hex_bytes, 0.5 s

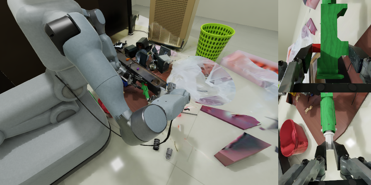R 69 732 592, -46 73 50, 86 50 6, 14. L 42 760 763, 82 37 -43, -48 86 -19, 57. Camera 893, 0 74 68, 100 0 0

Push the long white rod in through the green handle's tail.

877805869800800800FFF800800800800800800D47
